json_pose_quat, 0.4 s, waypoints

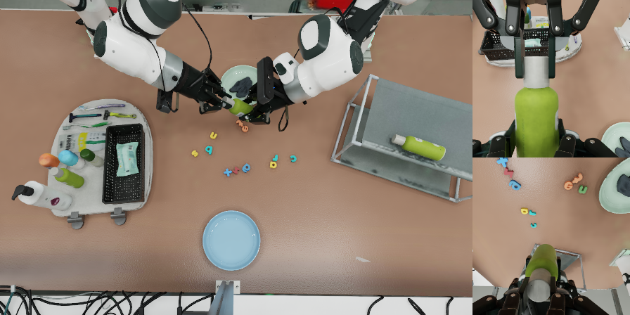R 468 -3 327, 0 71 -71, -100 0 0, 27. L 468 45 270, -1 -71 -71, -100 1 1, 47. Camera 882 21 1035, -33 0 -95, 0 100 1
{"right": {"position": [0.468, -0.003, 0.327], "rotation": [0.271, -0.654, 0.652, 0.270], "gripper": 0.027}, "left": {"position": [0.468, 0.045, 0.270], "rotation": [0.273, 0.653, -0.654, 0.266], "gripper": 0.047}}

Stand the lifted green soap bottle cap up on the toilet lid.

{"right": {"position": [0.467, -0.004, 0.324], "rotation": [0.269, -0.654, 0.654, 0.270], "gripper": 0.000}, "left": {"position": [0.469, 0.044, 0.272], "rotation": [0.271, 0.652, -0.655, 0.269], "gripper": 0.070}}
